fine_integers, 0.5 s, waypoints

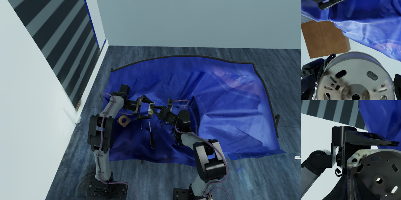R 395 25 247, 45 89 4, 23 -7 -97, 6. L 402 42 204, 0 -96 -29, 98 -6 20, 90. Camera -80 13 1011, 57 4 -82, 10 -100 2
39485,2548,24667,-15453,1776,-5657,591,40239,4215,20401,15345,12370,-9272,8960

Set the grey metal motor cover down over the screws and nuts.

39482,2547,24683,-15441,1762,-5671,0,40280,4481,21123,15681,12230,-8520,8960
